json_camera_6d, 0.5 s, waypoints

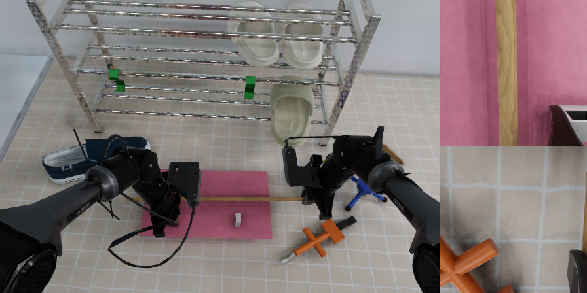R 202 120 783, -17 50 85, 0 -86 51, 10. L -104 160 762, 20 60 78, -2 80 -60, 22. Camera 764, 0 -58 -81
{"right": {"position": [0.202, 0.120, 0.783], "rotation": [-0.985, -0.084, -0.152, -0.005, -0.862, 0.507], "gripper": 0.010}, "left": {"position": [-0.104, 0.160, 0.762], "rotation": [0.980, -0.099, -0.171, -0.024, 0.797, -0.603], "gripper": 0.022}}

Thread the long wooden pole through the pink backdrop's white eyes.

{"right": {"position": [0.262, 0.153, 0.755], "rotation": [-0.986, -0.124, -0.114, 0.052, -0.866, 0.498], "gripper": 0.000}, "left": {"position": [-0.158, 0.163, 0.751], "rotation": [0.977, -0.084, -0.195, -0.047, 0.811, -0.584], "gripper": 0.000}}
